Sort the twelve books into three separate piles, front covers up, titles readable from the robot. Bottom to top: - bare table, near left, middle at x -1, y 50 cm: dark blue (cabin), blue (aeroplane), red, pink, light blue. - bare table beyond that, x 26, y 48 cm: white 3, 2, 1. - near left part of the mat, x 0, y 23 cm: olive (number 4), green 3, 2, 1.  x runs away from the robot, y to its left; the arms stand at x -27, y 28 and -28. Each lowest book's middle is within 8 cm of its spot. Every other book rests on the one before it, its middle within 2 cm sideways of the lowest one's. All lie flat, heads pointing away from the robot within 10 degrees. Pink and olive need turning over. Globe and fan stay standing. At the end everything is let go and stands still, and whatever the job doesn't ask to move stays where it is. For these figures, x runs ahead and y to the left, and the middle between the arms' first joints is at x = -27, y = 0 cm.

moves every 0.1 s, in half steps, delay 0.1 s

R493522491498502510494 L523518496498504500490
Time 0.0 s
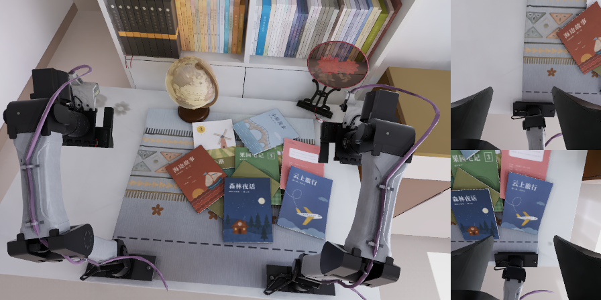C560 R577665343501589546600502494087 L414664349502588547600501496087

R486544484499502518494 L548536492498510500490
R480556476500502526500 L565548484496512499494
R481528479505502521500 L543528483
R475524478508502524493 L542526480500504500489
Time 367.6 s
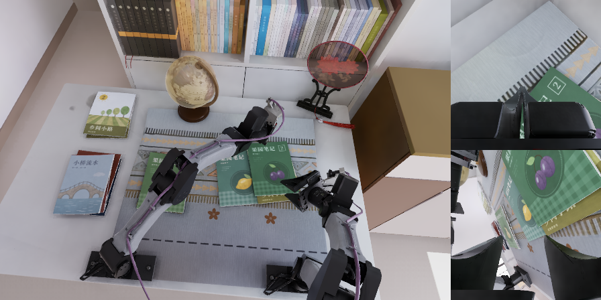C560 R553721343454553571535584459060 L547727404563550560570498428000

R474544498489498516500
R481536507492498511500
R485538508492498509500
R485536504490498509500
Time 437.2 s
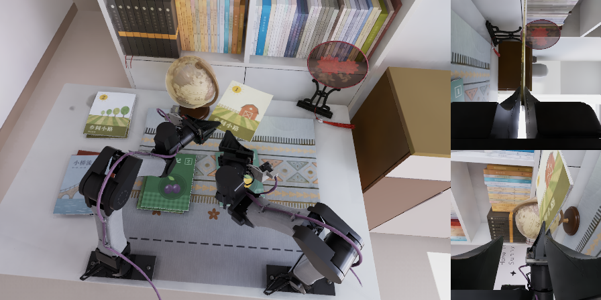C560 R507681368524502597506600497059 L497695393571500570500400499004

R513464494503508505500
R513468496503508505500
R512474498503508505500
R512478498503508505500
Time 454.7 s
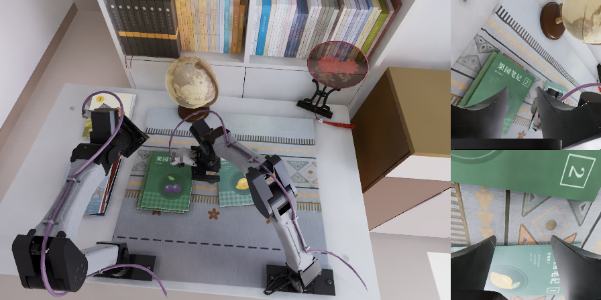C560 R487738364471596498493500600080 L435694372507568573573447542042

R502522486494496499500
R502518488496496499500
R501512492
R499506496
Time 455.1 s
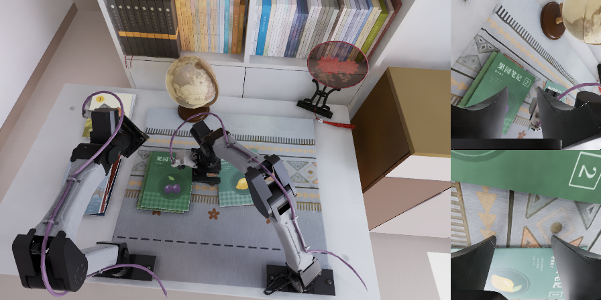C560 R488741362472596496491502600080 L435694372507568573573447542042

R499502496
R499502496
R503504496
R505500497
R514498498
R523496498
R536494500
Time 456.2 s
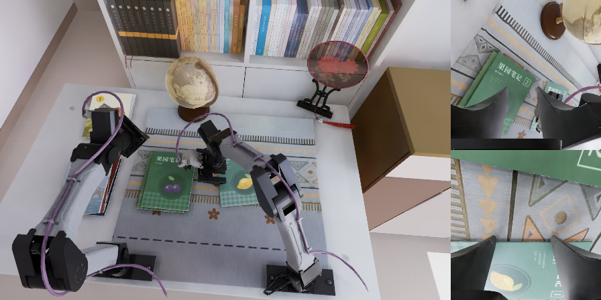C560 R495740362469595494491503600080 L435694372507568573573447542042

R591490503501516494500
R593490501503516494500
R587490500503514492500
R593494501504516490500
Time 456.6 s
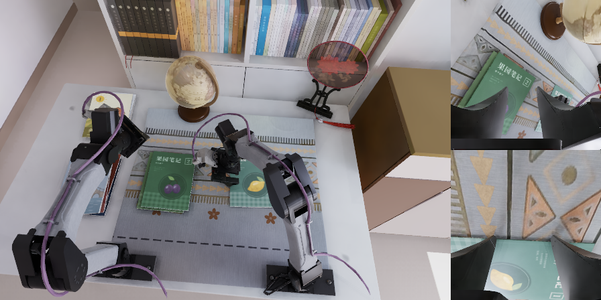C560 R507740362467594495499505600080 L435694372507568573573447542042

R597498504506516491500
R591492501504514490500
R599490500504514488500
R603490501504514488500
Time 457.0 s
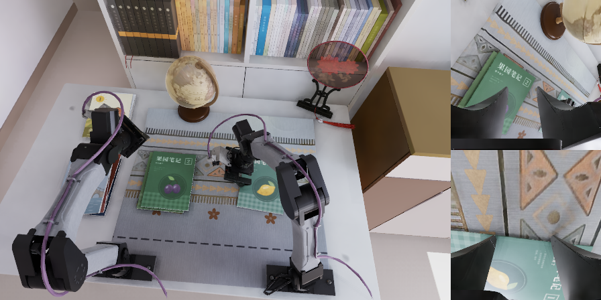C560 R518740362466594497506505600080 L435694372507568573573447542042

R595486499504512488500
R597488502504512488500
R597482500506512489500
R589484500506512489500
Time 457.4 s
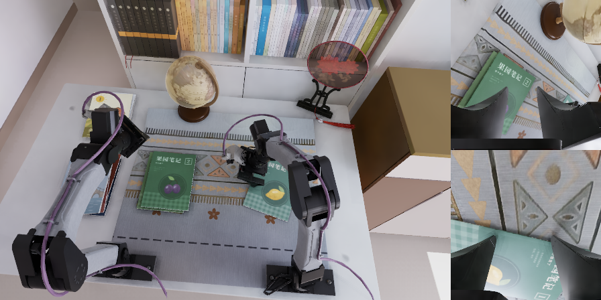C560 R531740362466594499513506599080 L435694372507568573573447542042

R593484501506512489500
R595486499506512491500
R588486496504512490500
R573484498504508490500
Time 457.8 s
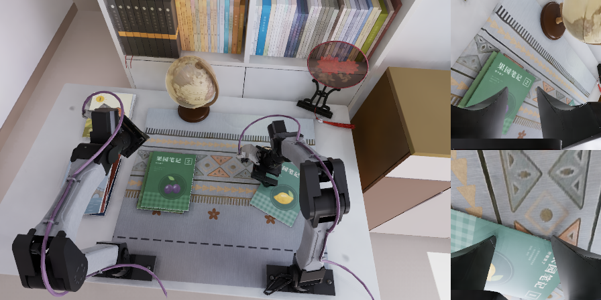C560 R544740363467594502520505598080 L435694372507568573573447542042

R557488497504506490500
R545484497504504490500
R539484494504504490500
R531484495504502488500
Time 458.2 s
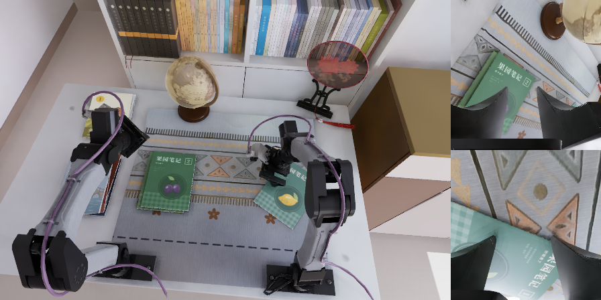C560 R548739363466594503522504597080 L435694372507568573573447542042

R525488494502502490500
R519482495502502490500
R515476496502502490500
R510442500504502490500
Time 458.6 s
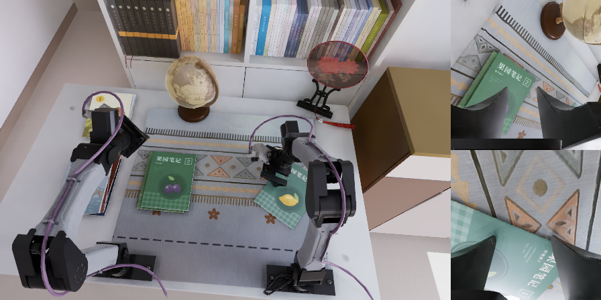C560 R549739362468595502522506597080 L435694372507568573573447542042

R504408503504504490500
R499366518510504491500
R496338538519504495500
R494370537523502496500
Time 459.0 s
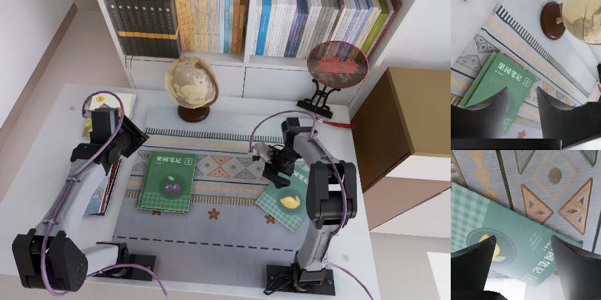C560 R550728359470595496522511597080 L435694372507568573573447542042

R495420530521502497500
R498460514513502496500
R498470510509504495500
R500500500500500500500
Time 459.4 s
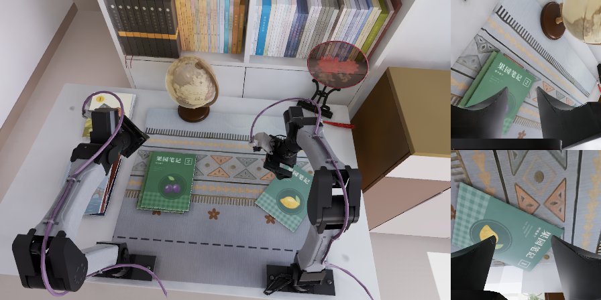C560 R549722362470595501522506597080 L435694372507568573573447542042

R500500500
hold
R496498499
R496496499
R496496499
R496496499
R498496500
R500496500
R500496500
R500496502
R500496502
R500496502
R500496502
R500496502
R500496502
R500496502
R500496502
R500496502
R500496502
R500496502
R500496502
R500496502
R500496502
hold
R500498502
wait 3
L528506490501502496505
L556510481500504490505
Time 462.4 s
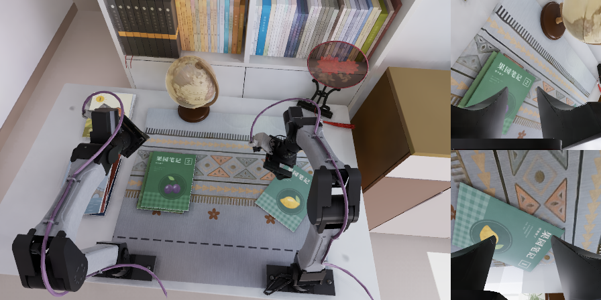C560 R549722362470595500522507597080 L436694372508568573573446542044

L575518474500504486500
L549518476500498490500
L545518471500496490500
L550518470500496488500
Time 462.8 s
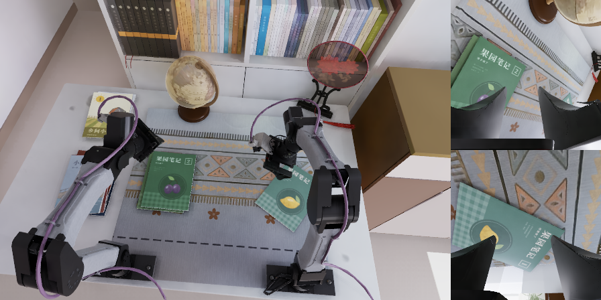C560 R549722362470595500522507597080 L448696369516567572572442538046

L563520462500500486500
L541518472500496490500
L541518470498496489500
L548520469498496488500
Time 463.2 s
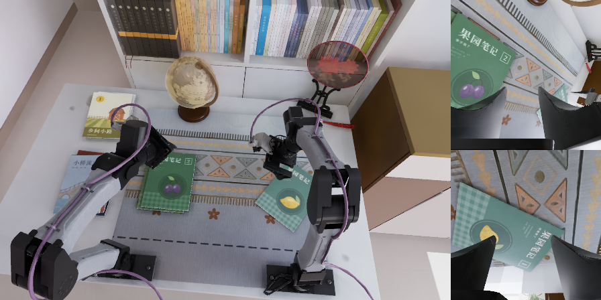C560 R549722362470595500522507597080 L459698364523567571569438536046

L561524461498500486500
L539518472498496489500
R524500502502502500484 L539518472498496489505
R548500502502506500484 L547520471498496488505
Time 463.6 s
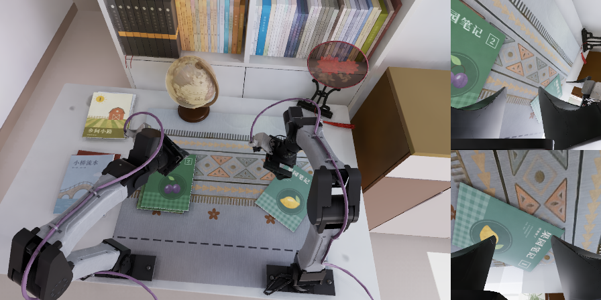C560 R549722362470595500522507597074 L470699359530565569566433535048

R567502499502506500491 L563526464496498487500
R555502499 L539524474495496491500
R554504495502500500484 L538528478493494491500
R557506489502500500484 L546534477493496493500
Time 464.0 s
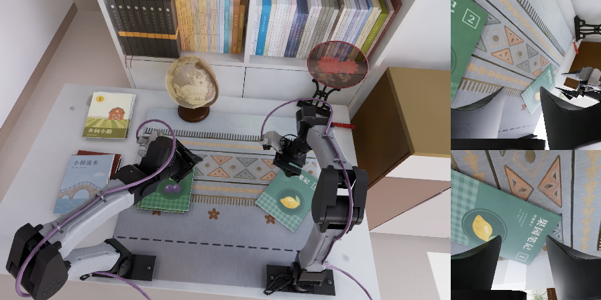C560 R558722363470595503527505596058 L481700354537563568561428533051

R569508487502504502491 L562540468491500490500
R553510484 L538536478493496495500
R548514479498500502484 L536536478491496494500
R551516474498500502484 L546534477493496495500
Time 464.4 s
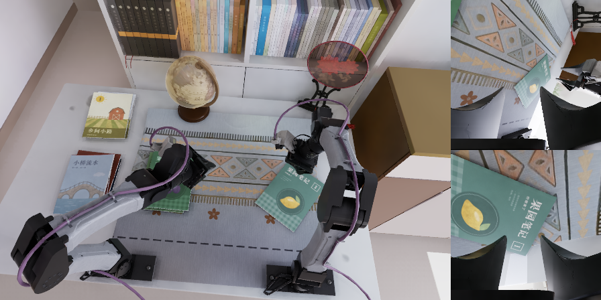C560 R568721364470595507530502595042 L491702350543563565558426533051

R564518470498502502490 L562536470491498492500
R547516471 L540530478493496495500
R544516469496500501484 L539522482495494493505
R546518465495500503484 L550518480495496491505
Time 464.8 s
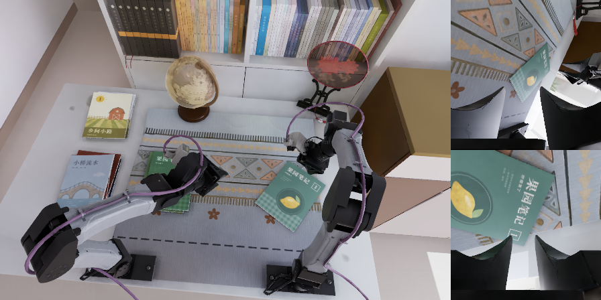C560 R577722362470595509533501594026 L502706345547563561556424535053

R561518461497502504491 L565522472493498493500
R546518467 L543516483495496495500
R540518464498500502484 L549502486499496492500
R541518460497500504484 L557494483500496488500
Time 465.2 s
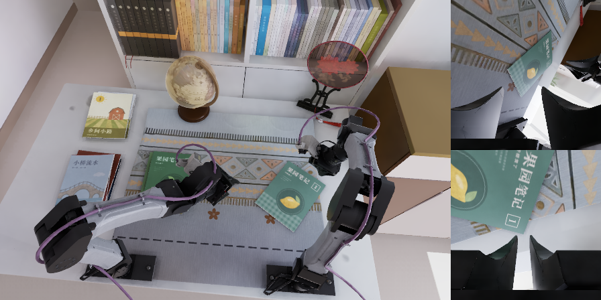C560 R586722359470595511536500593006 L511710339550565557555425537055

R554518456497502504495 L573500473498498488500
R540516464 L549504484497496491500
R515516472 L547502483497494491500
R497516479495496503500 L554500478498496489500
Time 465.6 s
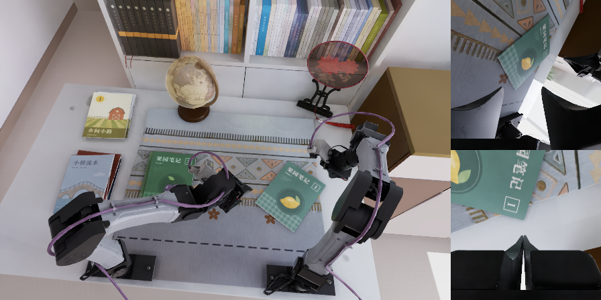C560 R594722356470594513538499592000 L521712333554564554552424538055

R493516481493498503500 L568500471498498489500
R495516481493498503500 L550502480497496491500
R495516481493498503500 L539500484499494494500
R496512485 L532498489499494494500
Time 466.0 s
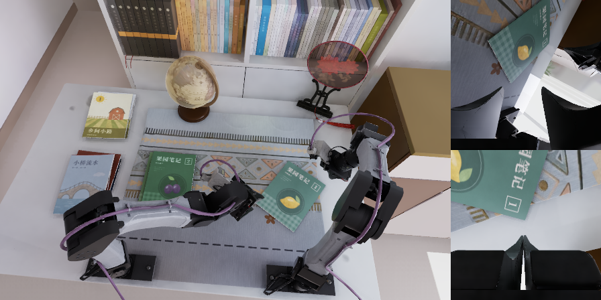C560 R593723354469594512537501593000 L530713327558563551550423539055

R500508490 L534496487501496494500
R501504494 L530498491501496494500
R501502496 L523498494501496494500
L519498497501496496500
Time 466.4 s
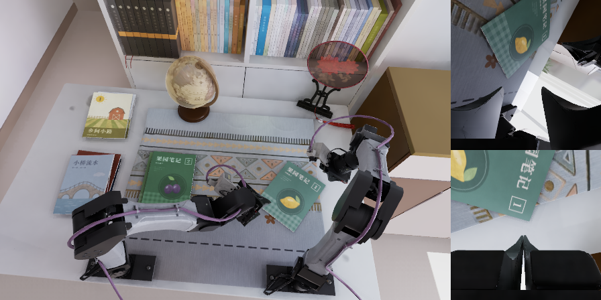C560 R593724353469594510537502593000 L535713323560563550549422540055

L516498499
L516496499
L516498499501496496500
L514500498
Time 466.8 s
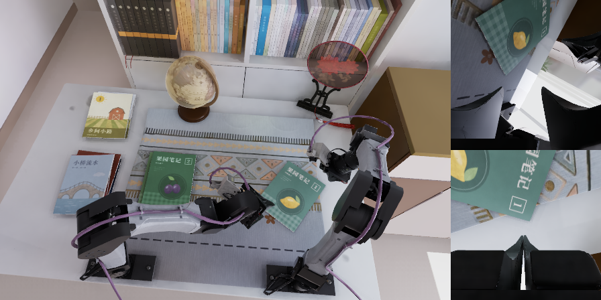C560 R593724353469594510537502593000 L537713322561562549548422540055

L510500502
L508498503
L507494507
L505494509
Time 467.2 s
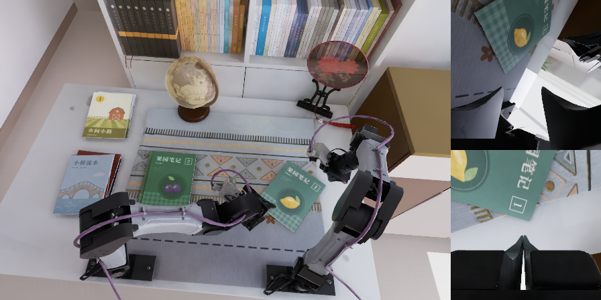C560 R593724353468594510537502593000 L538714321561563549548422541055

L505496509
L503496509
L503498507
L501498504
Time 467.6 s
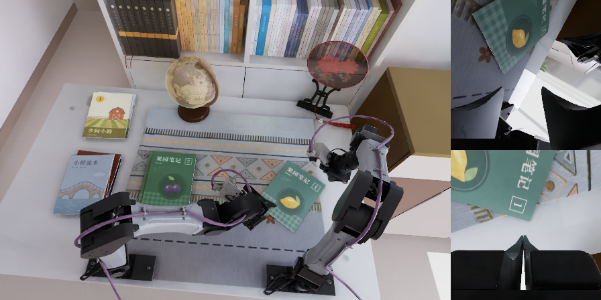C560 R593724353468594510537502593000 L539714321560562550547421541055

hold
hold
hold
hold
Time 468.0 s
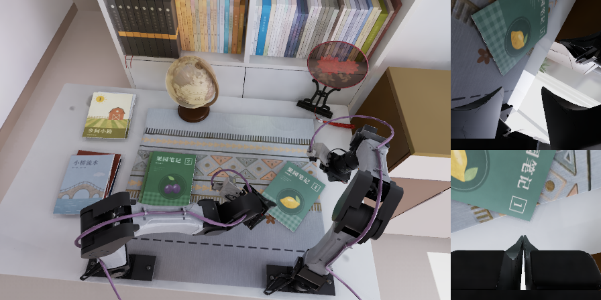C560 R593724353468594510537502593000 L539713322560561551546421541055

R500522502 L507528509507500493500
R498544502 L511554518512500486500
R498558502 L495596519515502492500
R496558501 L477628515506502511500
R496556501 L478616513501502518500
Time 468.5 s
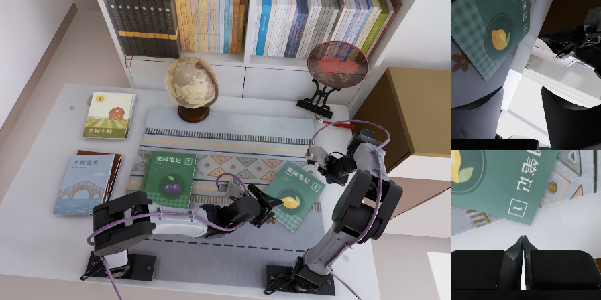C560 R593730353469594512537500593000 L545719324569548555534412534055

R496554499495502503500 L483588515499500516500
R496550499493502503500 L485566518500500512500
R496538499493500503500 L483548515500500510500
R496538499495500503500 L486538514501500508500
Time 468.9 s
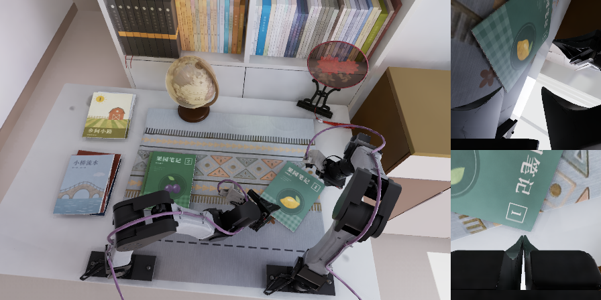C560 R593734353469594512537501593000 L545730325567551555538414535055

R496542501 L488532514501502506500
R496544499493502503500 L488536514499502508500
R496542499493502503500 L488536514499500508500
R496538499495500503500 L492528513
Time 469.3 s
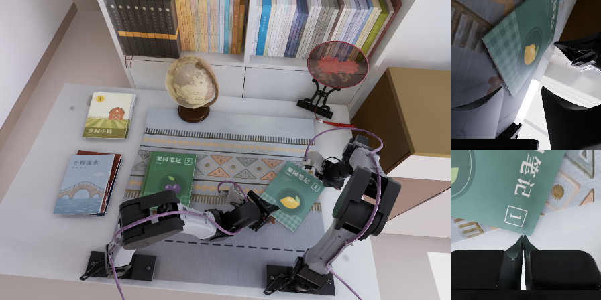C560 R593738353469594512537500593000 L545733326566552555539415535055

R494538497495500503500 L496522513
R492538497495500503500 L497518516
R492536497493502503500 L497514516
R492534497493502503500 L496512513
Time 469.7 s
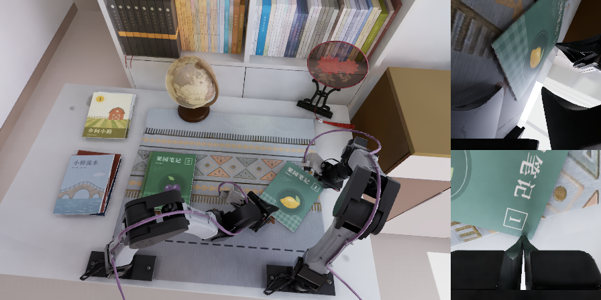C560 R593739353470594512537500593000 L546735327566552555538414535055

R493532495493500503500 L492512511
R493532495493500503500 L490512511
R493532495493500503500 L490512511
R493532495493500503500 L490512509
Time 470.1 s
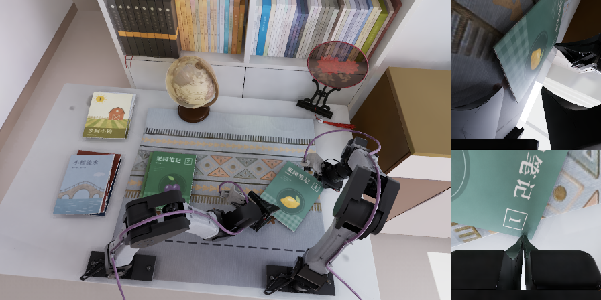C560 R593739353470594512537500593000 L546735327566552555538414535055

R493532495493500503500 L491512507
R493532495493500503500 L491512503
R493532495493500503500 L492512501
R493532495493500503500 L492512501
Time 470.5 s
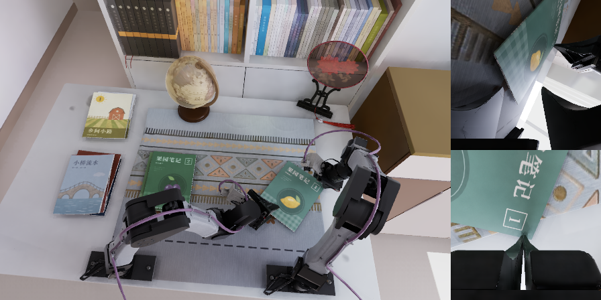C560 R593740353470594513537500593000 L546735328566552554538414535055

R493530495493500503500 L492512501
R493530495493500503500 L492512501
R493530495493500503500 L492510501
R493530495493500503500 L494510501
R493530495493500503500 L494510501
R493530495493500505500 L494510501
R493530495493500505500 L494510501
R493530495493500503500 L494508501
R491530494493500503500 L501508508
R489530492493500505500 L508508515
R489530492493500505500 L520506524
R487530490493500505500 L528504527500500502505
